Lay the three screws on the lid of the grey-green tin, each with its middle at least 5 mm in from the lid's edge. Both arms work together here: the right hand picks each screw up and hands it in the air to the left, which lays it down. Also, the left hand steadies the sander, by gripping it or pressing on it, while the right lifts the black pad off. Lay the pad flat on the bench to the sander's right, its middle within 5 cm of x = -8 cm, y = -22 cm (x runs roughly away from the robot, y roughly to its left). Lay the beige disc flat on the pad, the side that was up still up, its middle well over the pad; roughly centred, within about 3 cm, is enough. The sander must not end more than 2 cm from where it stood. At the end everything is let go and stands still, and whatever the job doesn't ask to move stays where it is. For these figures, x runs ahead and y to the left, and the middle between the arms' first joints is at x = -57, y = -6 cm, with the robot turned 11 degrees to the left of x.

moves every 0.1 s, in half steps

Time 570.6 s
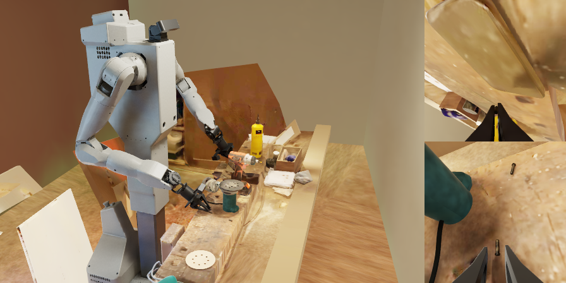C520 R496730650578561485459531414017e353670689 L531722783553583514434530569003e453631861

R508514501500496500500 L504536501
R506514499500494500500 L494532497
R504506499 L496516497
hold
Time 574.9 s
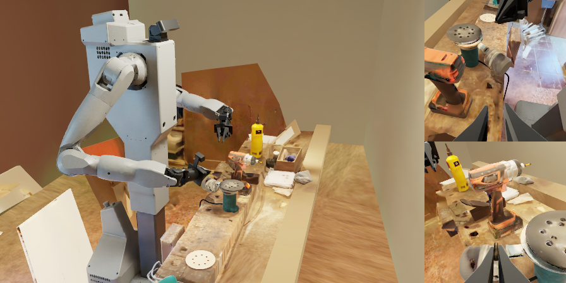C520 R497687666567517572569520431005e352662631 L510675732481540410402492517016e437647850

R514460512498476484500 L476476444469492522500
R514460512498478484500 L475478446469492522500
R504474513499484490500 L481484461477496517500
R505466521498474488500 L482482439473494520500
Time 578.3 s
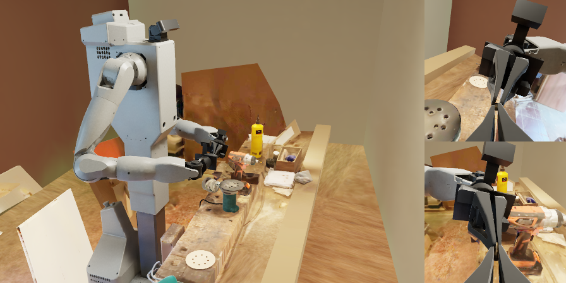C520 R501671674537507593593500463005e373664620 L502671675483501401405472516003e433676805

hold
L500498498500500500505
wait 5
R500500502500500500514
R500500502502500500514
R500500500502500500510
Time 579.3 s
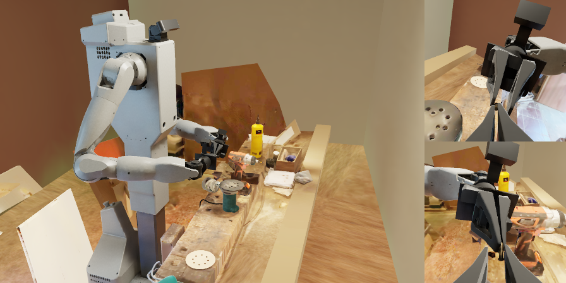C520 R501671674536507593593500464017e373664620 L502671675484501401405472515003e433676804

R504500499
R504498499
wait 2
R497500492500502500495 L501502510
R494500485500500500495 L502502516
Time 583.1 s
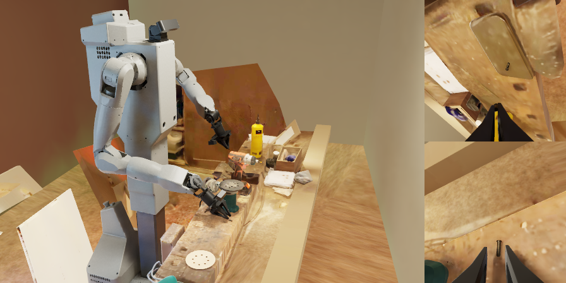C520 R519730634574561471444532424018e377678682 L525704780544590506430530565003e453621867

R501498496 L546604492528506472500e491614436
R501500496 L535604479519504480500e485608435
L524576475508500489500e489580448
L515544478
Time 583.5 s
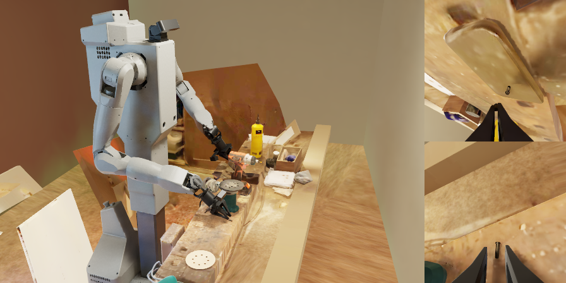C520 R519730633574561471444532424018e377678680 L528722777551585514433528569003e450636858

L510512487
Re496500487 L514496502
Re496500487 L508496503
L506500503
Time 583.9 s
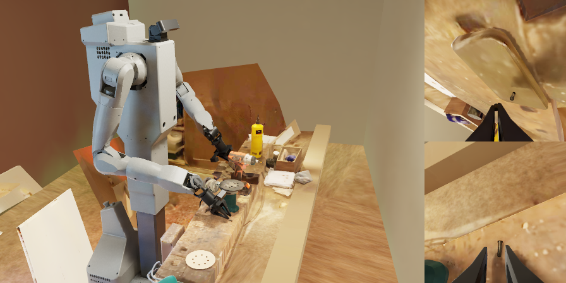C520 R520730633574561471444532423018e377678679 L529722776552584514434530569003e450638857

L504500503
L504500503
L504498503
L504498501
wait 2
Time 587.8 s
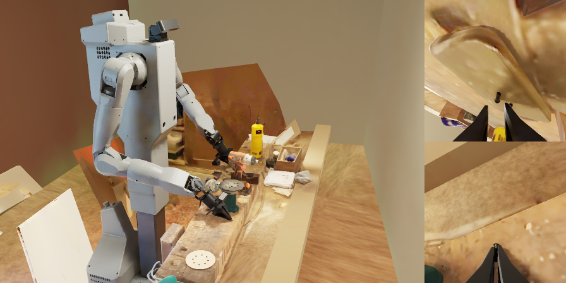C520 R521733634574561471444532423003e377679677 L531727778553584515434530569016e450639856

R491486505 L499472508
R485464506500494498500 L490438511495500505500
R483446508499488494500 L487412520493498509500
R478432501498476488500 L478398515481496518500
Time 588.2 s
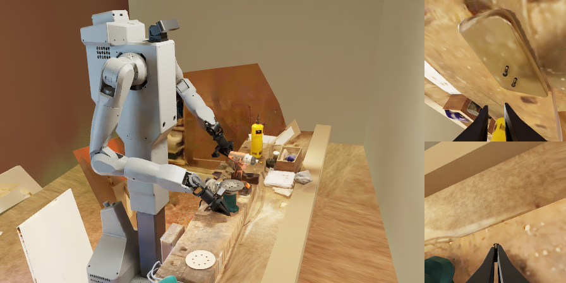C520 R519726634577559475449533420003e373678675 L530714778548587509431531565016e451631861

R476424497498468484500 L471414504475494521500
R481450489495480489500 L468444499479498517500
R486454484493476489500 L466464497483498520500
R496472501499480492500 L463468491479496523500
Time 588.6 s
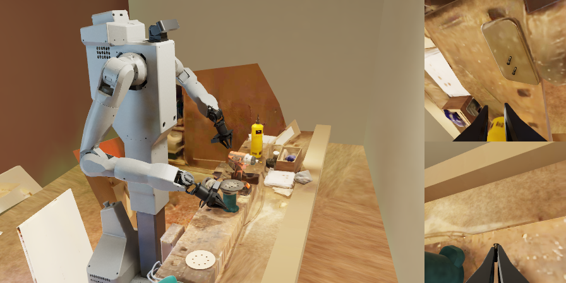C520 R516717633584552488466535413003e364675663 L526701777537593496425532557016e453618869

R492450497498470486500 L456446482465492531500
R486438496497462481500 L449428475454490538500
R481430507495452477500 L438412465443488548500e402514506
R481432518491452477500 L433408446433484557500e387556488
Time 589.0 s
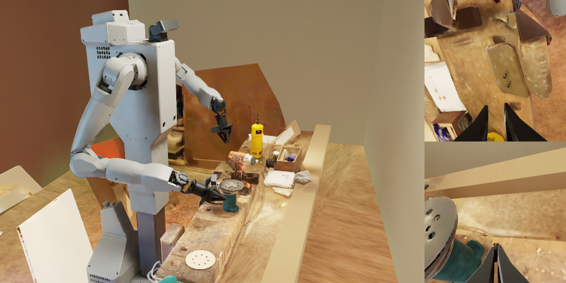C520 R514705634591541511495536407003e358670648 L522690773521595477417529547016e448615871

R481438536493452477500 L433410432427482558500e385586470
R482442556495450477500 L436430408423482562500e412602453
R481448564495450477500 L453440390423480558500e442610441
R481448564493452477500 L471446377426480554500e463612430
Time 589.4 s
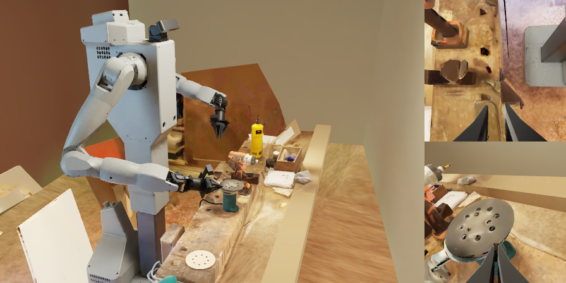C520 R509696645587527541533531411003e355664633 L510680758492580441405513529016e435629864

R483446560493452477500 L485456379433480547500e476610424
R488440559495452475500 L484464383437482546500e475606418
R488440559495452475500e530492458 L485468389441484544500
R488444557495454477500e533496464 L488472399446486539500
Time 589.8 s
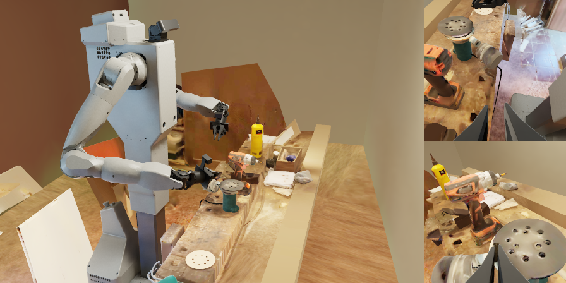C520 R506686656574517565561522424003e358661624 L506674739481549415402494519016e430646852

R493466535496474485500 L495482437466490524500
R493466535496474485500 L495482439468490524500
R494476525497480490500 L494488459477494519500
R488468541498470488500 L497486437471492522500
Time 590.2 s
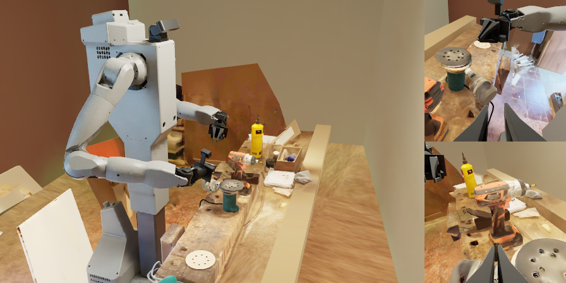C520 R503681664561512578577515438003e363660620 L504671726480524405403480516016e425657840

R489454549497462479500 L490486416466490526500
R493462533496472483500 L493488432473492520500
R499468524498480488500 L500492417482494514500
R492468529498476488500 L507498392486496512500
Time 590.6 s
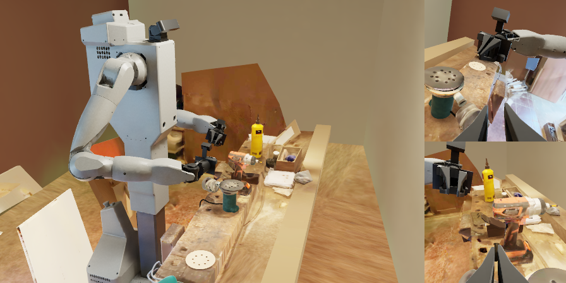C520 R502674670545508589589505455003e369660616 L502670709482504402406469516016e421667823

R487476533497476490500 L513494366489496507500
R497478522497486490500 L512496360494498501500
R499486508499492494500 L510498386
R497492508 L511494407
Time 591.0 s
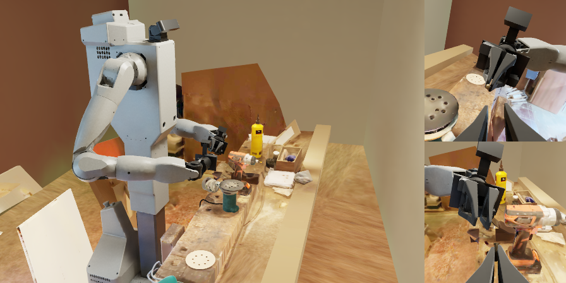C520 R501671673538507592593501462003e373661615 L501670685483499402407467517016e426675807

R497494508 L508498447
R497496506 L504502470
R495496505 L501502490
R497496506 L500504498
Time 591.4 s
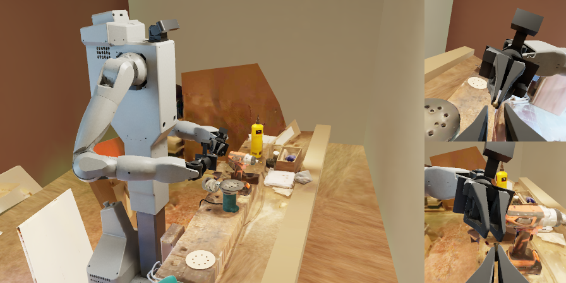C520 R501671674537507593593501463003e373661615 L503670678483499401407468516016e429677801

R497496506 L500504502
R497498504
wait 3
L497502493
L496504487
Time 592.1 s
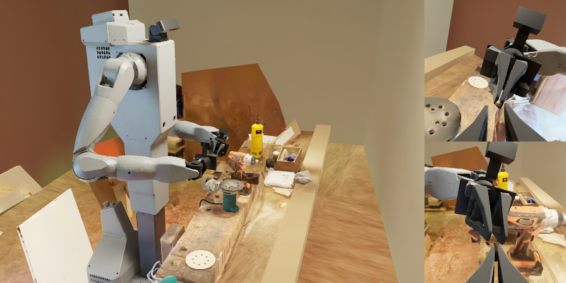C520 R501671674536507593593501464003e373661615 L503670677484500401407468515016e429677801

L494504485
L496502487
L499498492
L501498496
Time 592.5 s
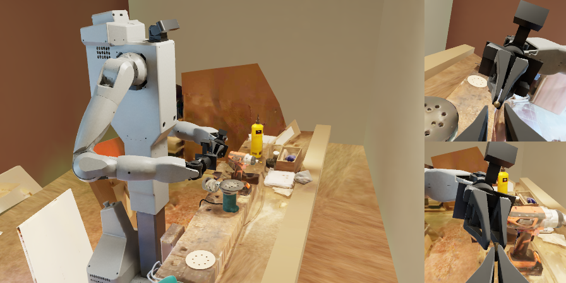C520 R501671674536507593593501464003e373661615 L502671676483500401407467516016e428677800

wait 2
L501494494
L501490490
L501490492500500500495
L501494496500500500495
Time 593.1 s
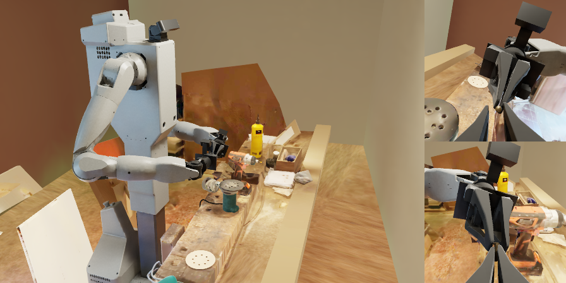C520 R501671674536507593593501464003e373661615 L502671675484501401407467515014e429677799

L500498500500500500492
L500498500500500500494
L500500500500500500495
L502500500500500500495
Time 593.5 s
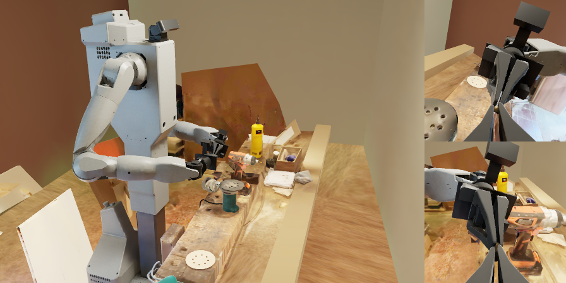C520 R501671674537507593593500463003e373661615 L502671675483501401407467516005e429677799

L502500500500500500495
L502498500500500500495
L500498500500500500505
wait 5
R500500500500500500515
R500500500500500500515
R502500500500502500511
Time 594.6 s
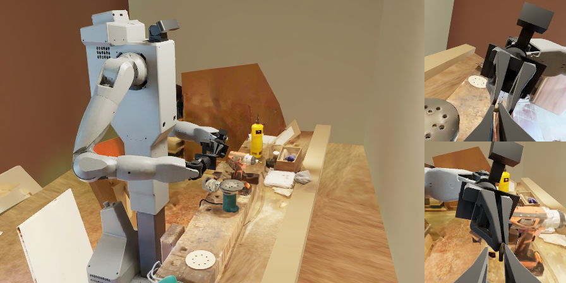C520 R500671674535507593593501464016e373661615 L502671675484501401407467515005e429677799

R504500499
hold
R504500499
hold
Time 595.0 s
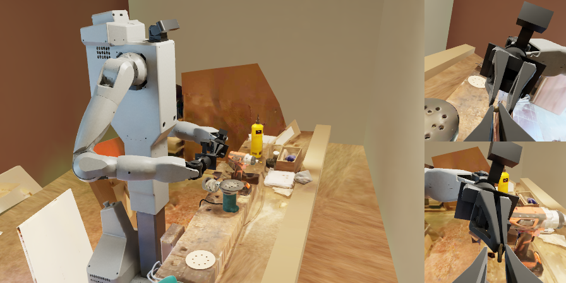C520 R501670674536507593593500464018e373661615 L502671675484501401407467515005e429677799

R497500490 L501500508
R494498483 L502500514
R490506458499504504539 L502500543
R487514434497510508539 L504496569
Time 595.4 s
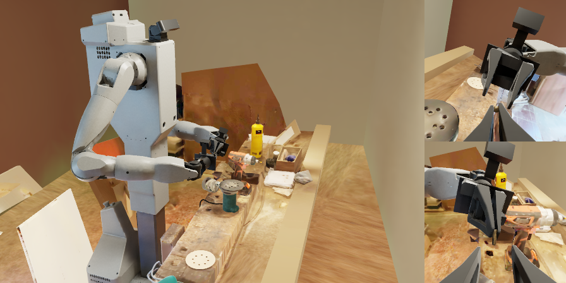C520 R500670669538507592592501462041e371659613 L503669679483500401407467516005e428676802

R490536402491524519525 L500502603
R494554384488534529506 L493506620
R496570370487542537500 L489504632504500499500
R497574366486546538500 L489506634507502497500
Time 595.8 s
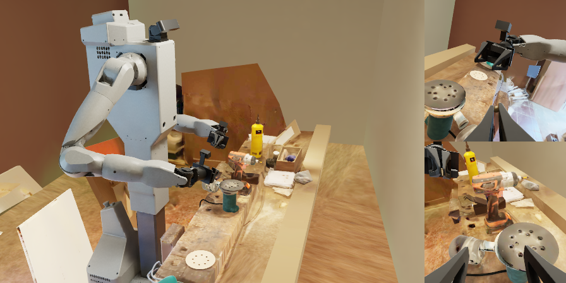C520 R501680645558524578578513438055e363652608 L504668703484501401406468515005e424670818

R498574368487546537500 L495512622516506486500
R498572372487544537500e474488500 L503520609527510478500
R500572369487546537500 L511524594539514467500
R503570367487548537500 L519524583542516459500
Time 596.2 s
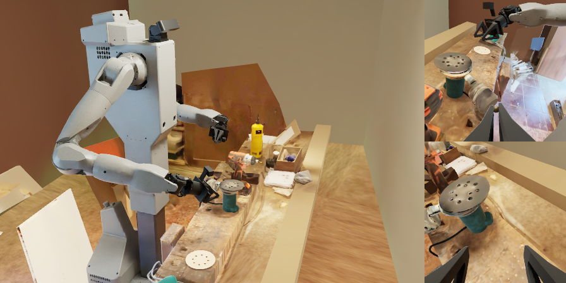C520 R502694617571548552548521415055e358649607 L505672724479523405403481516005e426659836

R502570369487548537500 L520524575542518458500
R500540425495528522500 L513514550528512474500
R505540424495528520500 L513518552532512474500
R509548396490538527500 L517524567540514463500
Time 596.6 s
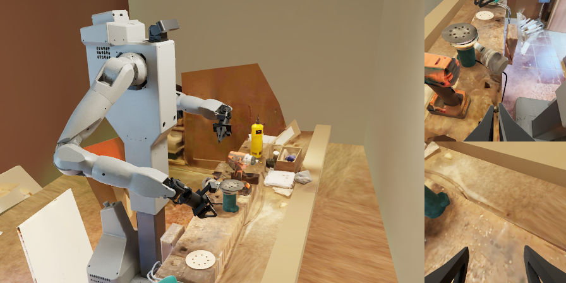C520 R502705597570565530520522405055e361651608 L510676735480550416403500523005e436649849

R511562366485548534500 L521528582549518456500
R511558364487548533500 L526526587551520455500
R515556367487548533500 L525526582549520456500
R515560381488542529500 L519528577546520458500
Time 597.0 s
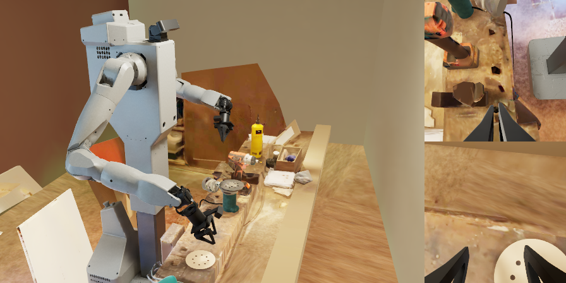C520 R502719569556583499482511402055e372656610 L516681752493581441410520538005e444633861

R517558397490536525500e583520500 L518534575546518458500
R513552435496524516500e562508493 L520542561546518460500
R509546463499514510500 L517552551546518462500
R508528483500506502500 L520562541546518460500
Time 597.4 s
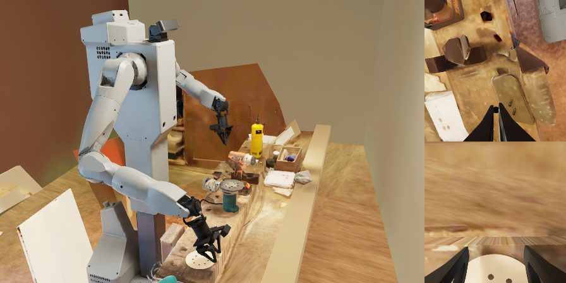C520 R504728555546588487466504406055e383659609 L520692765514595471423529557005e449622867

R503526496 L531558535544516458500
R501514506e498490486 L526530516526510473500
R501506504e495484481 L534530515524510471500
R499500496 L535550523533514464500
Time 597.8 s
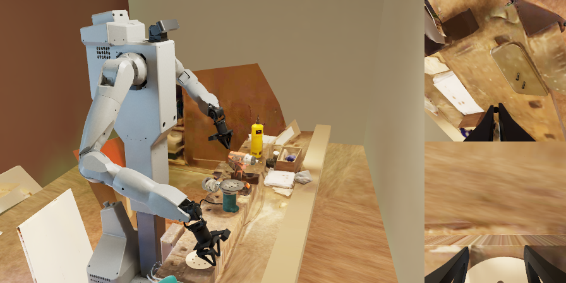C520 R504733560545589490467506406055e383658609 L524699769532594488435531569005e455621867

R501488482 L518544517525510477500
R502490488 L520540505519506482500
Re495484479 L529554506522508475500
Re495480475 L522566499517506480500
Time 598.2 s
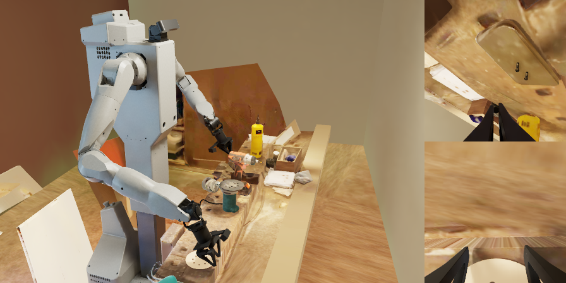C520 R504732558545589489466505406055e383657606 L529711772550587504447527580005e455629862

R499496494 L509570493507500493500
R501492490 L505548491
L507530491
R499506506e497484481 L505510493
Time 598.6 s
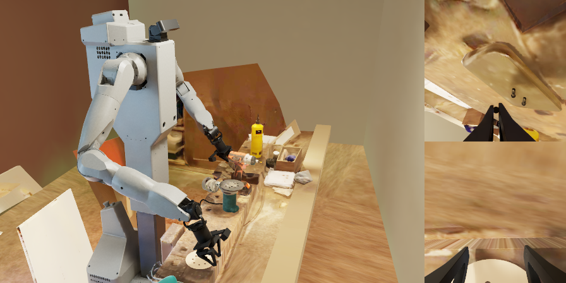C520 R504731556545588488466505406055e383655605 L529721771550586506446526580005e452637857

R499506506e496484483 L505502497
R499498496
R501492490
hold
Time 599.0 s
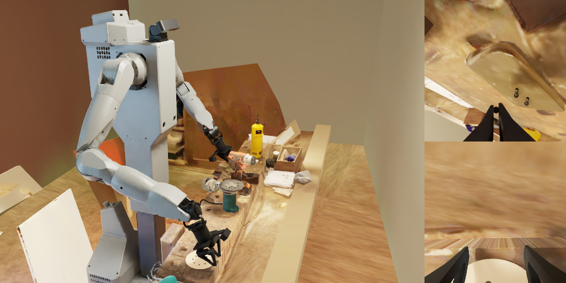C520 R504731556545588488466505406055e383654603 L529721771551586506446526580005e452638857

R499504506
R499506506
hold
hold
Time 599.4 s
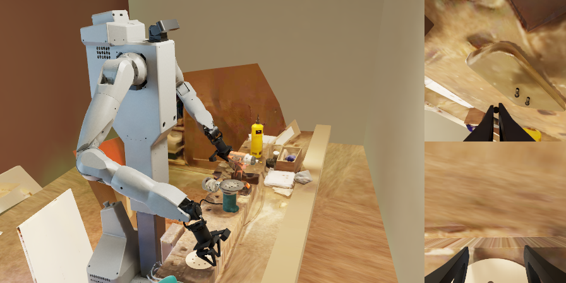C520 R504732557545588488466505406055e383654603 L529721771551586506446526580005e452638857

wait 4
R495506503 L496512497
R493510505 L494522497
R489512507 L492526497
R493510505e494488487 L495516495
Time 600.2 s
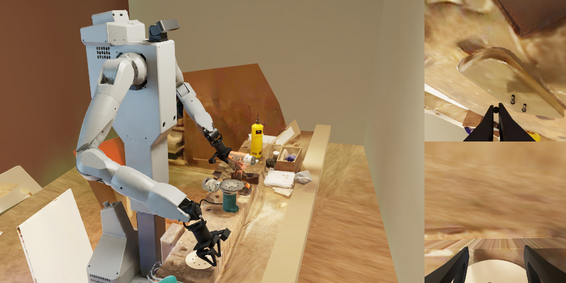C520 R504731556546588487466505406055e382654603 L529724772551586507447526581005e451639856

R493510505e494484483 L497512495
R496502497 L500512498
R499498492 L500514500
R499502496 L498510498500500500514
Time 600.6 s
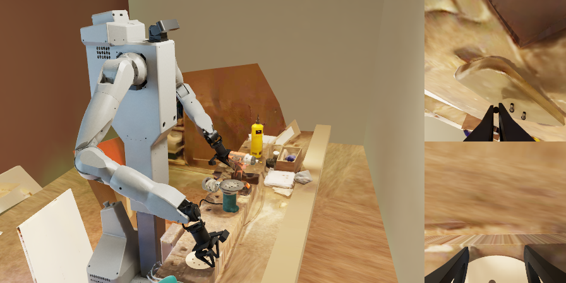C520 R503734558545588488466505406055e382651601 L528727771551586507447526580007e450640855

R498506500e500488486 L498502498500500500513
R500506500e502484484 L500498498500500500509
R499502496
R499504494
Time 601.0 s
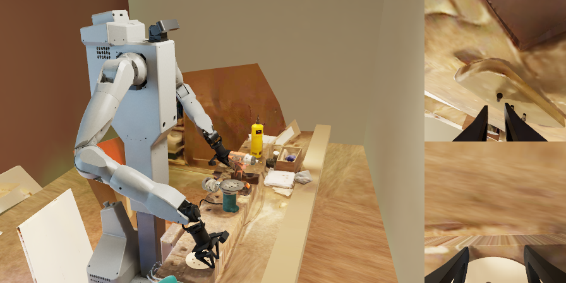C520 R502734557545588487466504406055e382649599 L528727771551586507447526581017e450640855

R500506502
R500508502
R499510504e502488488
R497508504e502488488
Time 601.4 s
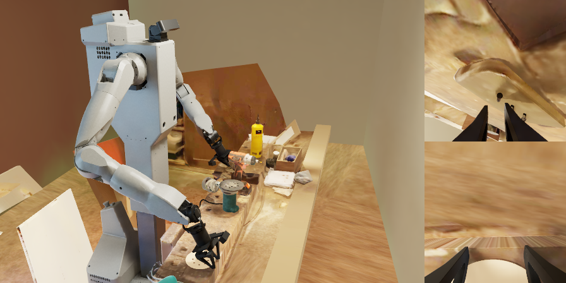C520 R503734556546588487465504406055e382649598 L528727771551586507447526581017e450640855

R500500500
R500500500500500500500
R499496494
hold
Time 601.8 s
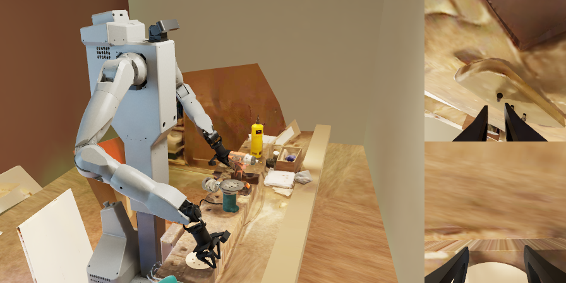C520 R504733556546588487465504406055e383648597 L528727771551586507447526581017e450640855

R498502502
R498504502 L498502500
R498506502 L498502500
R498508502
R498508502500500502500
R500506502e505492491
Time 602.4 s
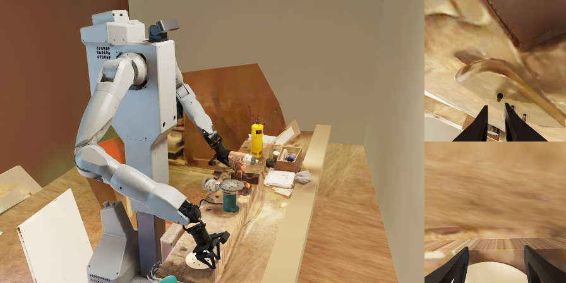C520 R503734555546588487465504406055e383648597 L528727771551586506447526581017e450640855

Re503490490
R499504504
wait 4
R500502500
R500504500
R500506502
